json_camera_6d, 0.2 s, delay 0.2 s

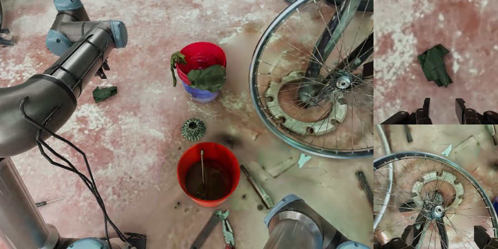R 434 -107 540, 10 1 99, -99 0 10, 88. L -330 -211 1001, 8 49 87, 13 -87 48, 41. Camera 882, -8 -49 -87
{"right": {"position": [0.434, -0.107, 0.540], "rotation": [-0.004, 1.000, -0.011, -0.995, -0.003, 0.100], "gripper": 0.088}, "left": {"position": [-0.330, -0.211, 1.001], "rotation": [-0.988, -0.078, 0.136, 0.135, -0.865, 0.483], "gripper": 0.041}}

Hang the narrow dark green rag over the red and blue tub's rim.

{"right": {"position": [0.434, -0.107, 0.540], "rotation": [-0.004, 1.000, -0.011, -0.995, -0.003, 0.100], "gripper": 0.088}, "left": {"position": [-0.363, -0.200, 1.039], "rotation": [-0.992, 0.122, 0.023, -0.094, -0.860, 0.502], "gripper": 0.042}}
